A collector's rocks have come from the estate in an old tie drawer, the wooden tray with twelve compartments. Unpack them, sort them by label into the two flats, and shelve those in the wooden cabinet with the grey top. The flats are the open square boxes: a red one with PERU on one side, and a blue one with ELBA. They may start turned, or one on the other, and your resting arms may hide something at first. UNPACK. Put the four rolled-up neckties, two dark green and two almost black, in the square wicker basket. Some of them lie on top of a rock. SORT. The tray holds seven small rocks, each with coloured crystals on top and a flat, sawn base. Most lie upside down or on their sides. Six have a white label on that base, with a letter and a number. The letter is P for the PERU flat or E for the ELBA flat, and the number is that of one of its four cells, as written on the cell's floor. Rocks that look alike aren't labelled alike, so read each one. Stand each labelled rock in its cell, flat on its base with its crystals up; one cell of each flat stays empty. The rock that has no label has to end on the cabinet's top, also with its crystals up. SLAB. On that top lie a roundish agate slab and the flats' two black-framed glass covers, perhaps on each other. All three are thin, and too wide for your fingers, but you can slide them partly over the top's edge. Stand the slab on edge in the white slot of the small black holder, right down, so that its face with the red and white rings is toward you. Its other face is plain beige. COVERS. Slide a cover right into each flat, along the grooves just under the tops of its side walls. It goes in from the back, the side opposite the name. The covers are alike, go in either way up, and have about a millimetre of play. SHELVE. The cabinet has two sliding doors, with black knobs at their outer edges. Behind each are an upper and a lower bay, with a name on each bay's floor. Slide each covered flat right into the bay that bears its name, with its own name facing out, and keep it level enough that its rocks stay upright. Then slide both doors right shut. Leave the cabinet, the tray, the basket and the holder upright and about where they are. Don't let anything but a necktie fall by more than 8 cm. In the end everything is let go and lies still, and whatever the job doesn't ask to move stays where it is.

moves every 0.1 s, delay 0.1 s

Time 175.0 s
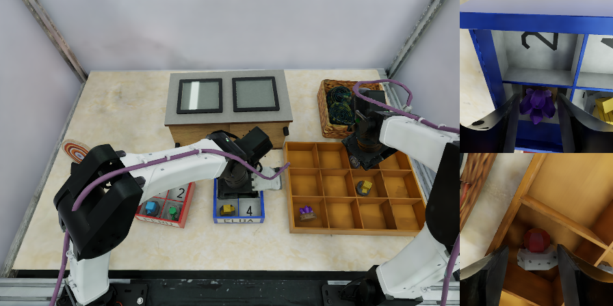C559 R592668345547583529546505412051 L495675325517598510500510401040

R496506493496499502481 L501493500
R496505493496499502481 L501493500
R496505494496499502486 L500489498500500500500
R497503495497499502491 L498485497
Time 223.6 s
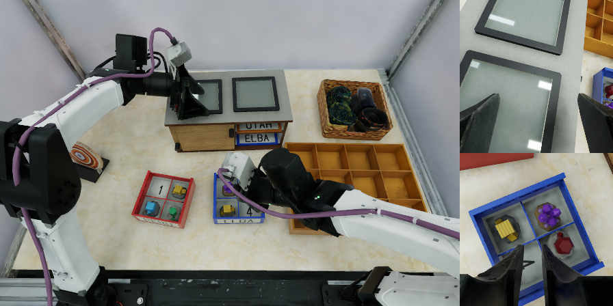C559 R504654311427562529532494595017 L483632371594529516522484404086

R502501475497479496500 L502507496
R504504476496482496500 L502507498
R504505478496483496500 L502507498
R503504480496485496500 L502507498
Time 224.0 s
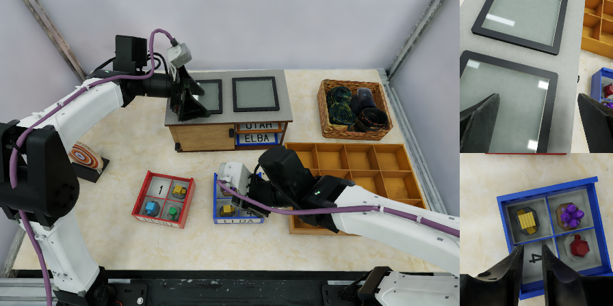C559 R503654306426565515516495599017 L483632370594529516521484404086

R503505483496487496500 L502507498
R504506483496488496500 L502507498
R504507482496488496500 L502507498
R504506482496488497500 L502507498
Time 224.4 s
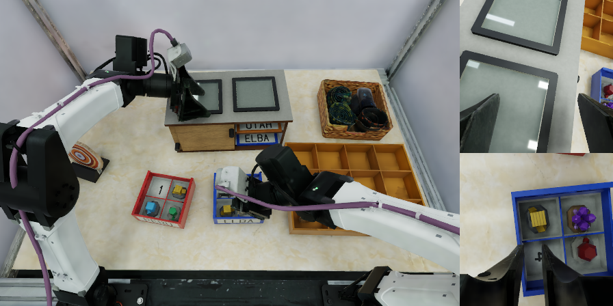C559 R503654304426567507507497600017 L484632370594529516521484404086

R503505485497490498500 L501507498
R503504487497492498500 L500507499
R503503489497494499500 L500506500
R502502490497496499500 L500505500
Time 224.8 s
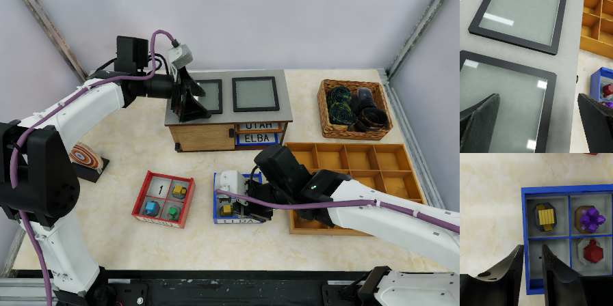C559 R503655303427568503502498600017 L484633370594529516521483404086

R502502491498496499500 L500504500
R502502492498496499500 L500504500
R502501493498497500500 L500504500
R501501495 L500504500
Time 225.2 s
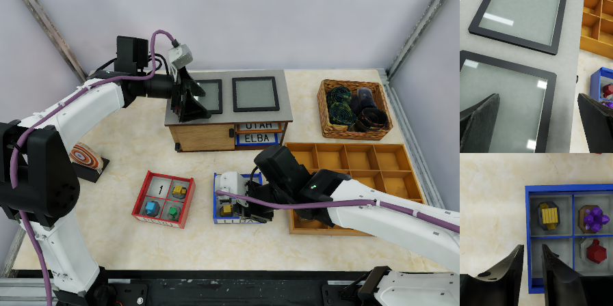C559 R504655301427569500500499600017 L484633370594529516521483404086

R501500496 L500504500
R501500498 L500504500
L500504500
L499504500
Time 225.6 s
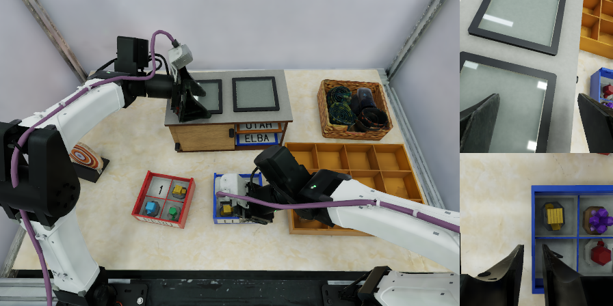C559 R504655301427568499498500600017 L484633370595528515520484403086

L499504500
R498502501 L499501500
R495505502502501501500 L498498500499498501500
R491511502 L497492503
R487518503 L496487506500497502500
R489525502 L496482512500497502500
R492529501 L496479518500497501500
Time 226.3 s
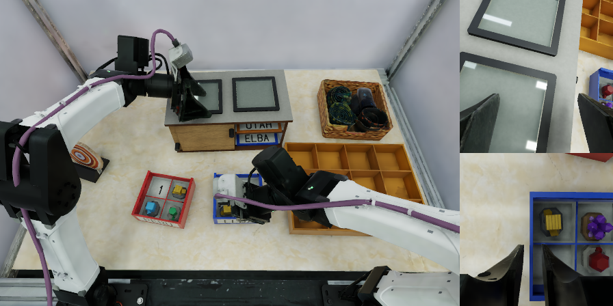C559 R501658301426567498496499600017 L484632370595529514520481404086

R496527502500503500500 L496478525502498501500
R498524504501504500500 L496477529504498500500
R499521503500503500500 L495477531505499500500
R500518502500503499500 L493477532506498500500
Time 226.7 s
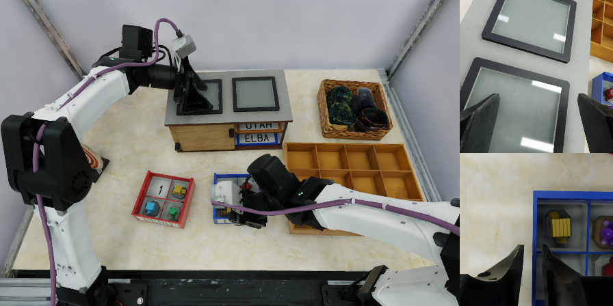C559 R501665300427568497497500600017 L485632377594531513521478405086

R500513502500503499500 L492478531507498500500
R500509502500503499500 L491479529508499500500
R501508502500503499500 L491482524509499500500
R501508501500503499500 L492483522510499499500
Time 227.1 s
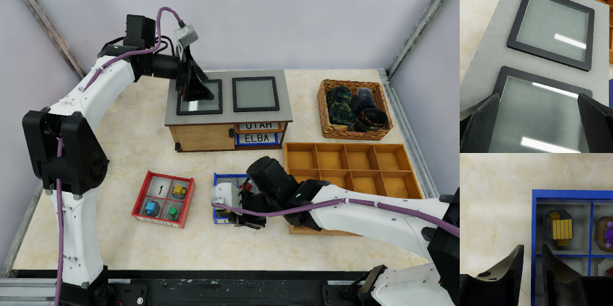C559 R500666301427568498497500600017 L486632386594531514522477405086

R501508501500503499500 L492487515509499499500
R502508501500503499500 L493488513510499499500
R502507501500503499482 L493491511510499499500
R501505501500502499482 L493495511510499499500
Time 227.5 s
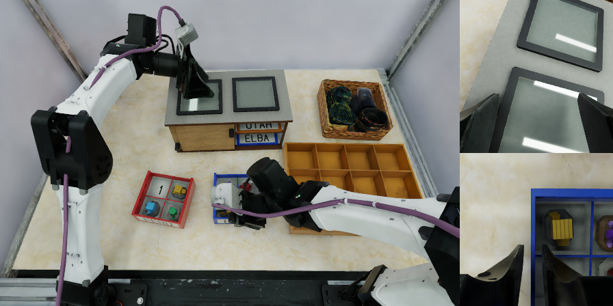C559 R501667301427568499498500600010 L485633387594531514522478405086

R501503500500501499490 L493499510509499499500
R502503499 L493503508508499500500
R503500498500500498500 L493504505506499501500
R504497497499500497500 L492506504504498502500
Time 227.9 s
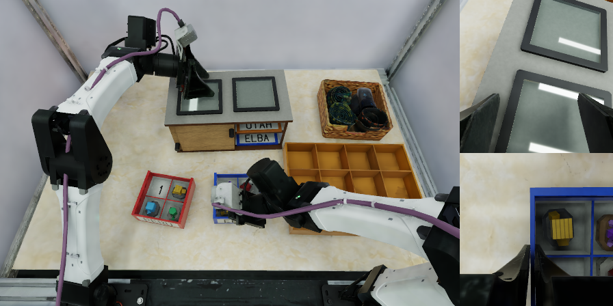C559 R500667301426568499499500600004 L486634389595527514519482403086

R504488497499500497497 L492505502502497502500
R505478496499500497497 L492505502501497503500
R499465497499500497497 L493505501500497503500
R493453499 L493505499500497503500
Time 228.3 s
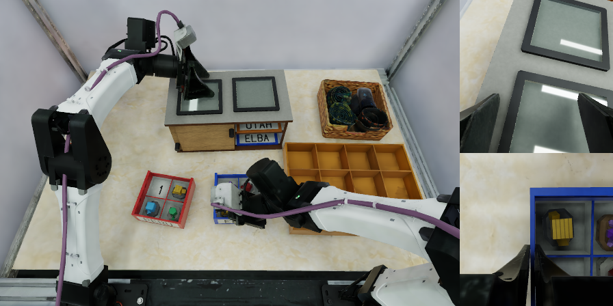C559 R502666300429570498500502600004 L486634389596526514518484403086

R481444504 L493505496499497503500
R471437510503498504497 L494506493498497503500
R471442511505498506497 L495506493497497503500
R469445512505498506497 L495505491496497503500
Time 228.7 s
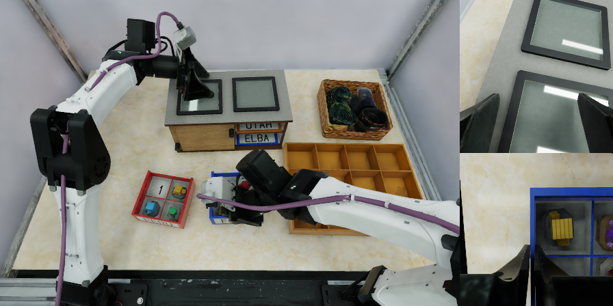C559 R496655300431572497500504600004 L486634389596526514518487403086

R469451510504499504497 L496506488495497502500
R473459508503499503497 L495506487494497502500
R467457510503498504497 L495505485493497503500
R465455511504498505497 L495505484492497503500
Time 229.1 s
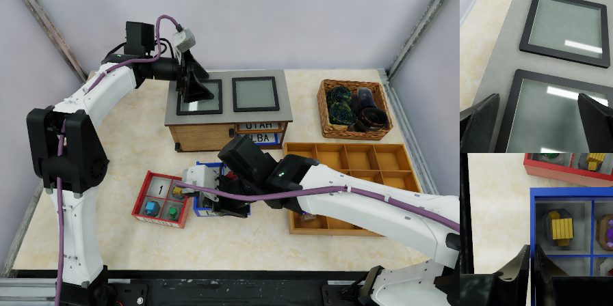C559 R489647301431572496499504600004 L485634388596525515518489402086

R468458512504499505497 L496505485492497503500
R469460511505499507497 L495506482492497503500
R473463509505499507497 L496505481492497502500
R480468509504499507497 L496506479492497502500
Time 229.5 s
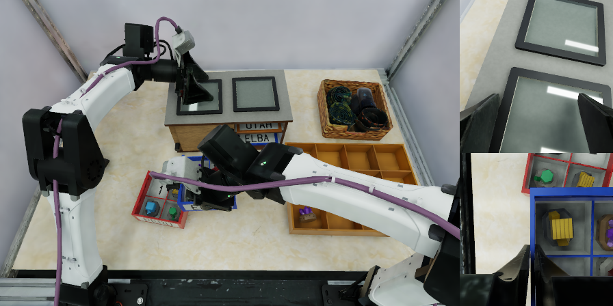C559 R481642303431573496498504600004 L485634386596525515519489402086

R484470508505499507497 L497505478491498502500
R489472507505499507497 L498505478491498502500
R491472507505499507497 L499505477491498502500
R490472507505498507497 L499506475491498502500
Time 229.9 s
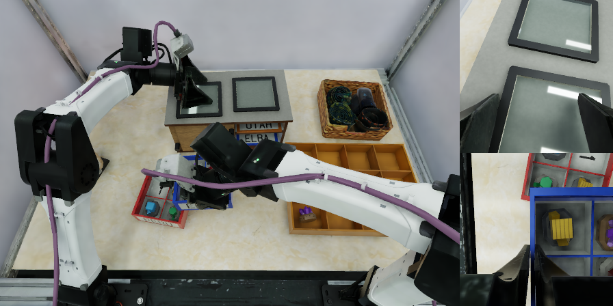C559 R480642303432573495499505600004 L484634382595525516519490402086

R490471507505498507497 L500506474491498502500
R490473507505498507497 L500506474491498502500
R493480505504498506497 L501506474491499502500
R497489502503498504497 L501506474490499502500
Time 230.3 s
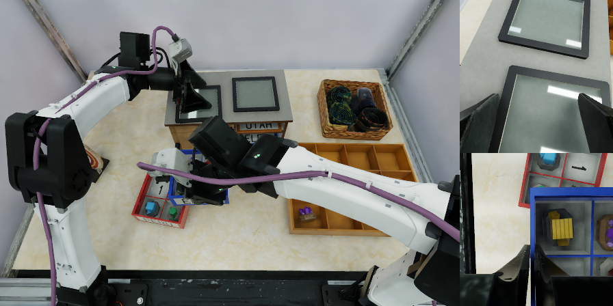C559 R477637305429570498498502600004 L484634379595525517520490402087

R499494500502498502497 L502506475490499502500
R499494500502499502497 L502506477490499502500
R499494500 L502506477490499502500
R499495500 L502506477491499502500
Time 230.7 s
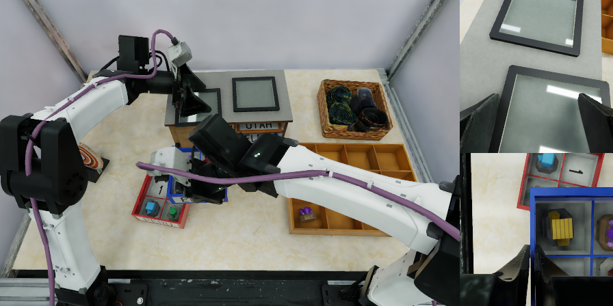C559 R477637305429570498497501600004 L484634377595526517520490403087

R499495500 L502506476490499502500
R499496499 L502506476490499502500
R499498500 L502507478490499502500
L502507480490499502500
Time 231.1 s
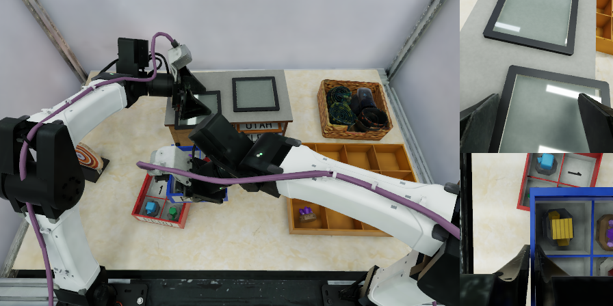C559 R478635305428569498497500600004 L484634374595526517520490403087

L502507482490499502500
R500502500 L502507483490499502500
R500502499 L502507483490499502500
R500502499 L502507483490499502500
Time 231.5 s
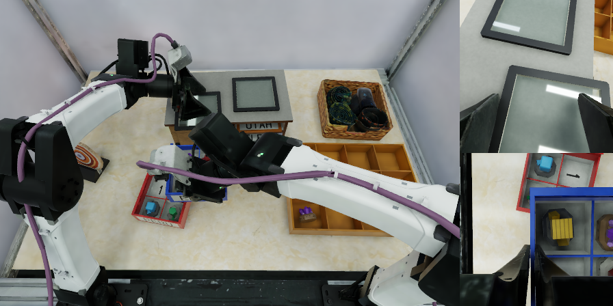C559 R477635305427569498497499600004 L484634374595526517520490403087

R501503499 L501507484490499501500
R501503499 L501507488492500501500
R501503499 L500507492493500501500
R501503499 L500507494494500501500
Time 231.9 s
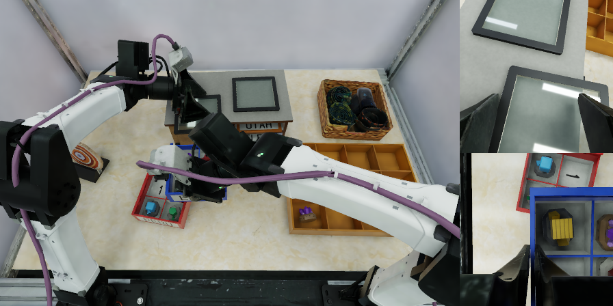C559 R477635305427569498497499600004 L484634371595527517521487403087

R501503499 L499507495495500501500
R501503499 L499507495495500500500
R501503499 L499507496495500500500
R501502499 L499508497495500500500
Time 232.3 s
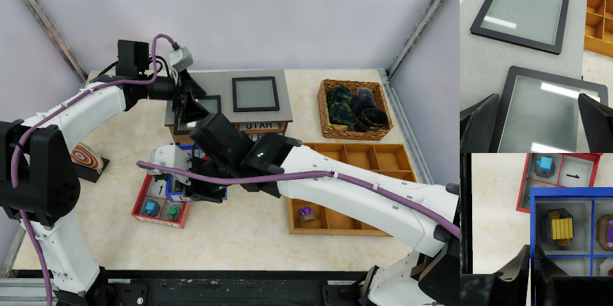C559 R477635305427569498497499600004 L484634371595527516521486403087

L499508497495500500500
L499507497495500500500
L500507496495500500500
L500507496495500500500
L499507496495500500500
L499507498496499501500
L498506499496499501500
L496504502497498501500
L494503504497497501500
L493500506497496502500
L492498508497495502500
L492493509497496502500
L492489509498496502500
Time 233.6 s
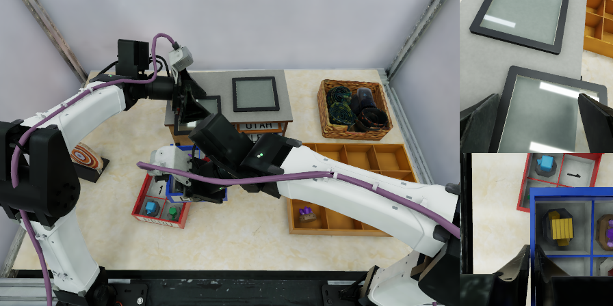C559 R477635305427569498497500600004 L484634370594528516522484404087

L492483511500496502500
L492476514504496501500
L493471517506494501500
L494467520508491502500
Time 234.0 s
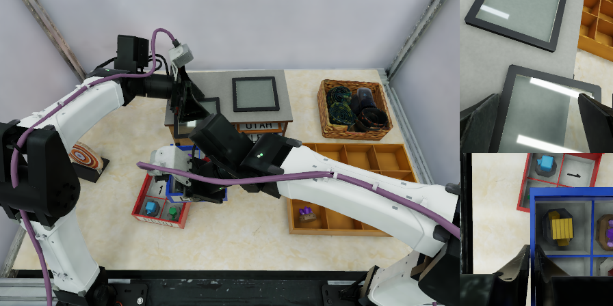C559 R477635305427569498497500600004 L483633368593533516524475406087

L493466524508485504500
L492465527509480506500
L490464529509475508500
L488463530510473509500
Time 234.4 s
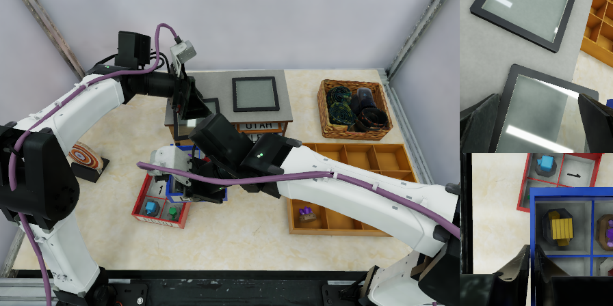C559 R477635305427569498497500600004 L483633369588541524538469413087

L488463532511472509500
L487462533512472509500
R500501501 L487461535513472509493
R500501503499499500497 L486460536513472509493
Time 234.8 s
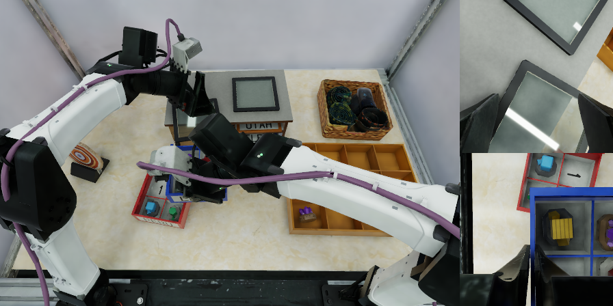C559 R477635305427569498497500600004 L482633370574554539561470427085

R499502507 L485459537513471509495
R498502510 L485457537513471508500
R497503514 L485456538513471508500
R496504518500498500497 L486455539513471508500
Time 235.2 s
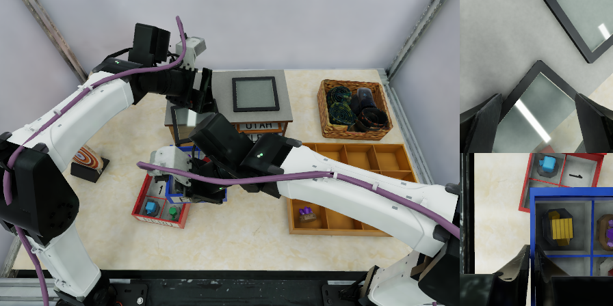C559 R477635305427569497496501600004 L479634371555567551580476445080

R497505522 L488455541514472508500
R497505522 L490457543515472508500
R497505520 L490459543515472507500
R497504520 L490459543515472507500
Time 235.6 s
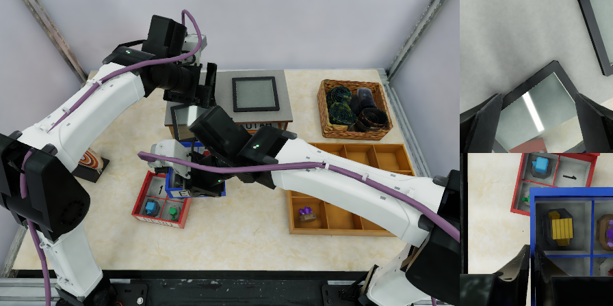C559 R476636309427568496496501600004 L477634372531576557593486467080

R498504519502498500497 L490459544515472507500
R499504518 L490460542515472507500
R499503515 L490464539514475506500
R499503513 L488469535513478505500
